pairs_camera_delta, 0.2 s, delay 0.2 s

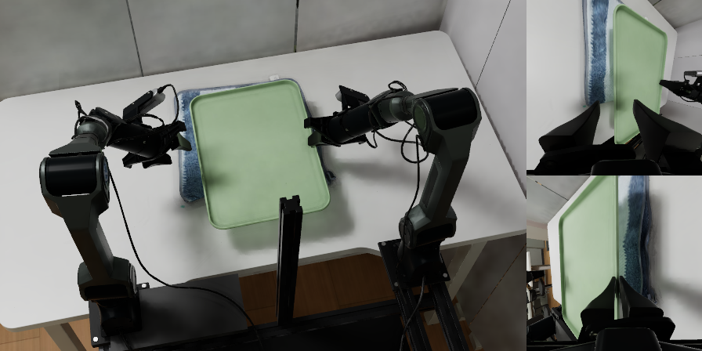R 116 -80 1587, -60 24 76, 80 19 57, 5. L -187 -51 1510, 55 18 81, 78 -46 -43, 53. Camera 1398, 0 -53 -85

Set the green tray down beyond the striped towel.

R: position x=+73 y=-12 z=+7 rotation rx=+0.5 ry=+0.5 rz=-0.2 grip=-5 | L: position x=-37 y=+16 z=-42 rotation rx=+0.5 ry=-8.6 rz=+6.4 grip=+4
